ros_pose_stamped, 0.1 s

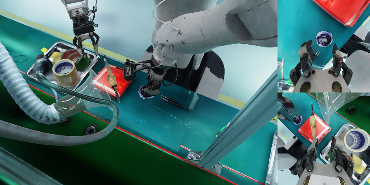R 227 -254 112, 53 52 -66, 65 -76 -7, 43. L 215 0 51, 12 -22 -97, -89 -46 0, 62. Camera 659 176 736, -49 -24 -84, -45 89 0
right_pose: {position: {x: 0.2273, y: -0.2544, z: 0.1119}, orientation: {x: -0.860, y: -0.304, z: -0.372, w: 0.173}}
right_gripper: {position: 0.0432}
left_pose: {position: {x: 0.2150, y: 0.0000, z: 0.0513}, orientation: {x: 0.848, y: -0.514, z: 0.109, w: 0.065}}
left_gripper: {position: 0.0622}

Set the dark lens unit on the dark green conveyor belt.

right_pose: {position: {x: 0.2303, y: -0.2587, z: 0.1130}, orientation: {x: -0.859, y: -0.303, z: -0.375, w: 0.171}}
right_gripper: {position: 0.0437}
left_pose: {position: {x: 0.2121, y: -0.0061, z: 0.0513}, orientation: {x: 0.848, y: -0.514, z: 0.109, w: 0.068}}
left_gripper: {position: 0.0625}
